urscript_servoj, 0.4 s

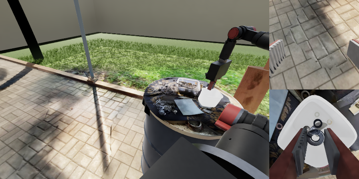R joints 88 32 -97 -64 122 96 -21, 253 -755 113, 0 0 -100, -8 -100 0, 19. L joints -89 -97 87 -56 36 7 -27, 548 406 -423, 74 3 -67, 1 -100 -3, 70. Torso joints 506. Base. Head -40 33. Camera 91 -31 483, 64 -53 -56, -63 -77 1
servoj([1.5338, 0.5523, -1.6907, -1.1217, 2.1339, 1.6730, -0.3676]) # right
rq_move(186) # right
servoj([-1.5453, -1.6973, 1.5239, -0.9722, 0.6260, 0.1238, -0.4747]) # left
rq_move(0) # left
set_torso([0.506])
set_base([0.000, 0.000, 0.0000])
set_head([-0.6987, 0.5768])

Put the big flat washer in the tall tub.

servoj([1.5392, 0.5268, -1.7019, -1.1469, 2.1228, 1.6505, -0.3615]) # right
rq_move(255) # right
set_head([-0.6963, 0.5749])
